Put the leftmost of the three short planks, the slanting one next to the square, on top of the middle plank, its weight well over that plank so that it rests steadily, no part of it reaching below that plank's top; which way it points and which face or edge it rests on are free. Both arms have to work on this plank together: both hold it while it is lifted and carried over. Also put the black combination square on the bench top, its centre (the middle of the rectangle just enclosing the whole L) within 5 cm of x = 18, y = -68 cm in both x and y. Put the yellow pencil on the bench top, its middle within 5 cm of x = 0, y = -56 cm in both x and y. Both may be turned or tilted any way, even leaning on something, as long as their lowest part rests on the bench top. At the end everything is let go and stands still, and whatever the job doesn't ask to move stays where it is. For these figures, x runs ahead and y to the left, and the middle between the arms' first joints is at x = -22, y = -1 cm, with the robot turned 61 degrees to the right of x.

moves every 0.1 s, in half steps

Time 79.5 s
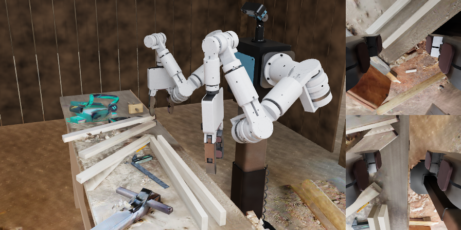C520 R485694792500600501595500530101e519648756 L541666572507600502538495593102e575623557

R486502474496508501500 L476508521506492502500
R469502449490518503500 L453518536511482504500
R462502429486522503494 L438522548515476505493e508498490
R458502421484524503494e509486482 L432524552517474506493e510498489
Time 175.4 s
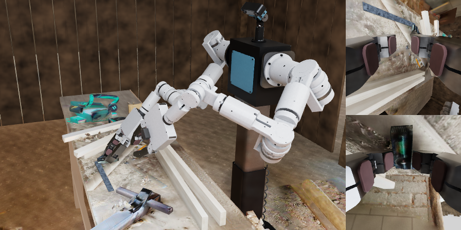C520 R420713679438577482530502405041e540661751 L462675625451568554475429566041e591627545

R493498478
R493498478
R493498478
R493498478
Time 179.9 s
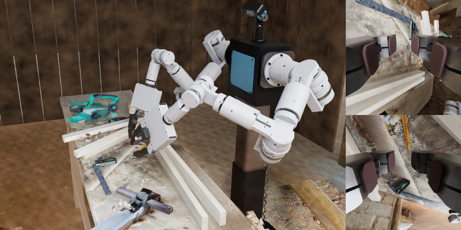C520 R454699709474594478574505433044e534654748 L462675625451568554475429566041e591627545

hold
hold
hold
R500500500500500500505
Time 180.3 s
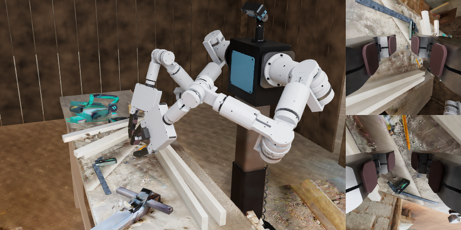C520 R454699709474594478574505433045e534654748 L462675625451568554475429566041e591627545

hold
hold
hold
R502500501500500500505
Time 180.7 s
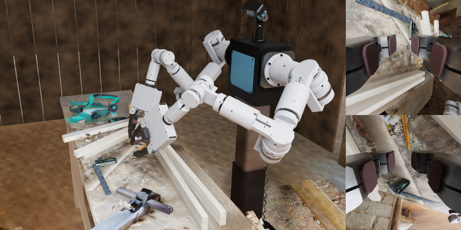C520 R454699709474594478574505433045e534654748 L462675625451568554475429566041e591627545

hold
hold
hold
hold
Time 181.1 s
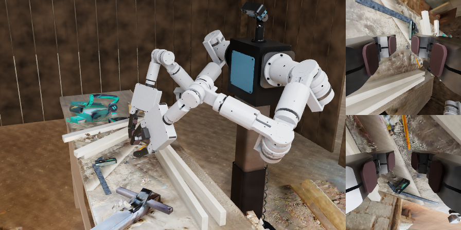C520 R454699709474594478574505433045e534654748 L462675625451568554475429566041e591627545

hold
hold
hold
hold
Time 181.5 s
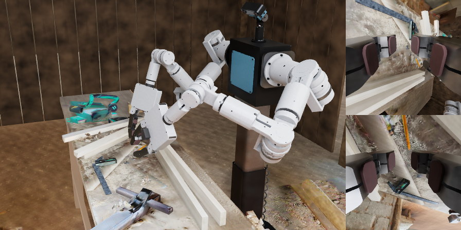C520 R454699709474594478574505433044e534654748 L462675625451568554475429566041e591627545

hold
hold
hold
hold
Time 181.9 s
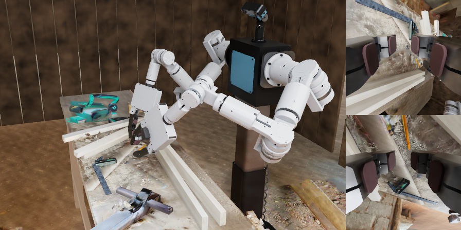C520 R454699709474594478574505433043e534654748 L462675625451568554475429566041e591627545

hold
hold
hold
hold
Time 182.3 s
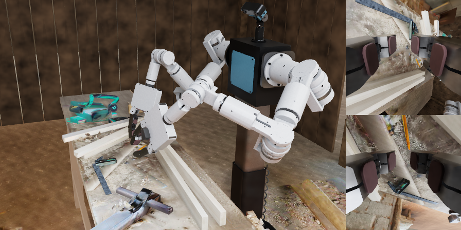C520 R454699709474594478574505433042e534654748 L462675625451568554475429566041e591627545

hold
hold
hold
hold
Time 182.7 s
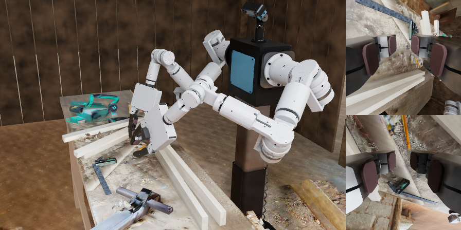C520 R454699709474594478574505433042e534654748 L462675625451568554475429566041e591627545

hold
hold
hold
hold
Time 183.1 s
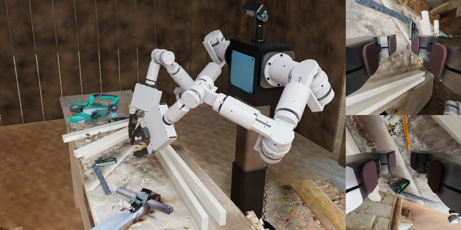C520 R454699709474594478574505433041e534654748 L462675625451568554475429566041e591627545

hold
hold
hold
hold
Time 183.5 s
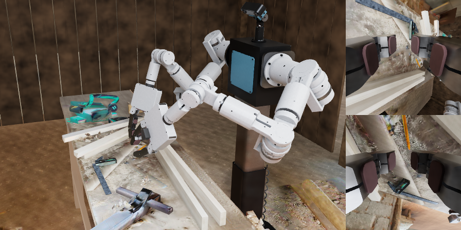C520 R454699709474594478574505433041e534654748 L462675625451568554475429566041e591627545

hold
hold
hold
hold
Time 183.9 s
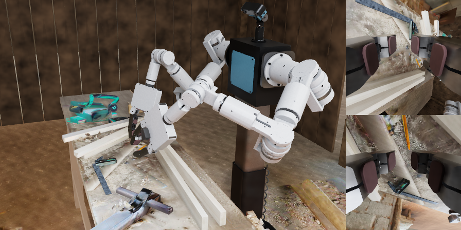C520 R454699709474594478574505433042e534654748 L462675625451568554475429566041e591627545

hold
R500500500500500500505
hold
hold
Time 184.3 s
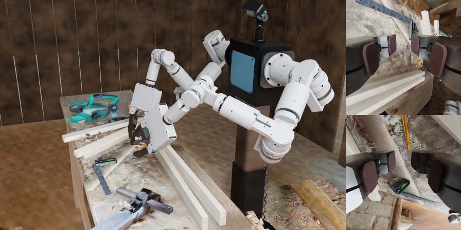C520 R454699709474594478574505433042e534654748 L462675625451568554475429566041e591627545

hold
hold
hold
hold
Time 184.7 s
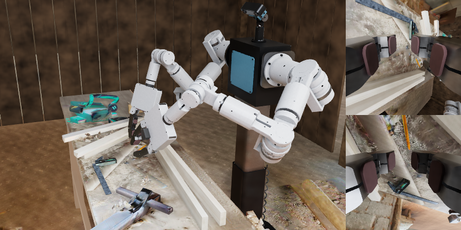C520 R454699709474594478574505433042e534654748 L462675625451568554475429566041e591627545

hold
hold
hold
hold
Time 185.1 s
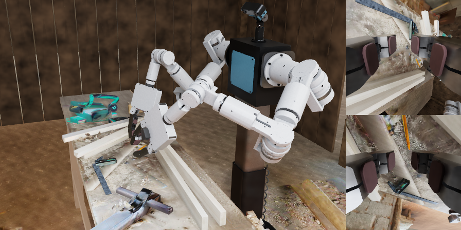C520 R454699709474594478574505433043e534654748 L462675625451568554475429566041e591627545

hold
hold
hold
hold
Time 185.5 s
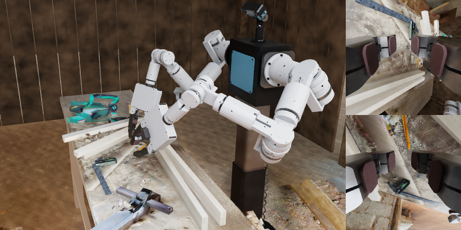C520 R454699709474594478574505433042e534654748 L462675625451568554475429566041e591627545

hold
hold
hold
hold
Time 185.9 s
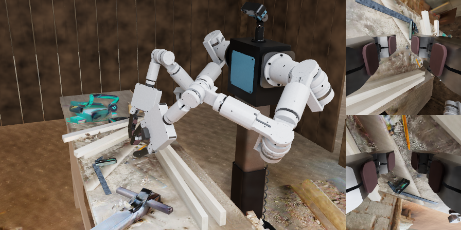C520 R454699709474594478574505433043e534654748 L462675625451568554475429566041e591627545

hold
hold
hold
hold
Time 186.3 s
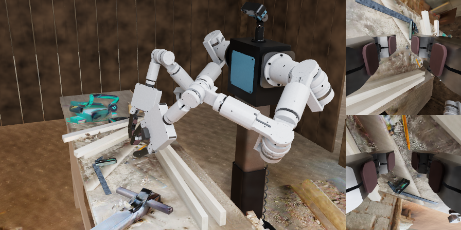C520 R454699709474594478574505433043e534654748 L462675625451568554475429566041e591627545

hold
hold
hold
hold
